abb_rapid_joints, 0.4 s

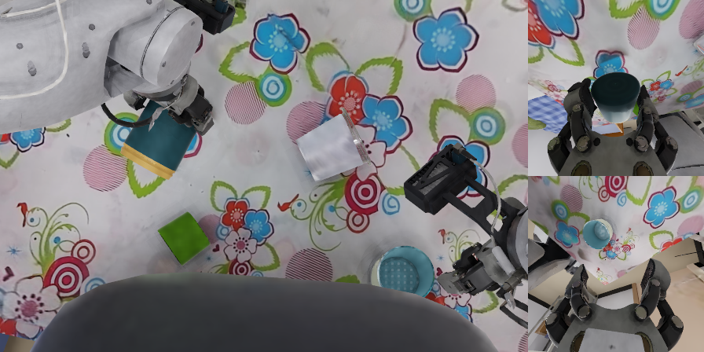R joints -9 -18 -2 -126 -11 9 70, 298 -223 156, 5 17 -98, 73 -68 -8, 98. L joints 3 -65 17 -73 -10 20 -61, 448 133 77, -1 -4 -100, -43 -90 5, 74. Camera 175 -3 1025, 21 2 -98, 11 -99 0
T_ROB_R: MoveAbsJ [-9.2,-18.1,-1.6,-126.0,-10.8,9.0,69.8], vmax, fine, tool0;
T_ROB_R: g_MoveTo 97.7;
T_ROB_L: MoveAbsJ [3.3,-65.3,17.0,-73.2,-9.9,19.9,-60.6], vmax, fine, tool0;
T_ROB_L: g_MoveTo 73.7;

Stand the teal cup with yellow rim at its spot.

T_ROB_R: g_MoveTo 97.9;
T_ROB_L: MoveAbsJ [4.3,-60.1,15.6,-86.0,-7.5,25.3,-50.7], vmax, fine, tool0;
T_ROB_L: g_MoveTo 32.3;
